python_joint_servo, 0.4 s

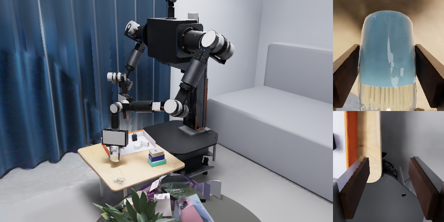R joints 120 -89 -133 -94 23 115 49, 347 -147 132, -1 0 -100, 0 -100 0, 33. L joints -120 -92 159 -66 -22 82 73, 592 199 53, 8 7 -99, -71 71 -1, 40. Torso joints 415. Base. Camera 1199 1640 898, -52 -78 -34, -83 55 0
right.servo_j([2.101, -1.561, -2.330, -1.645, 0.409, 2.013, 0.862])
right.gripper.move(0.033)
left.servo_j([-2.101, -1.607, 2.769, -1.145, -0.380, 1.433, 1.277])
left.gripper.move(0.040)
torso.move(0.415)
base.move(0.000, 0.000, 0.000)

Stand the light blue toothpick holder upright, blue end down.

right.gripper.move(0.034)
left.servo_j([-1.867, -1.697, 2.868, -1.113, 0.447, 1.457, 1.305])
left.gripper.move(0.036)
base.move(0.000, 0.000, -0.002)
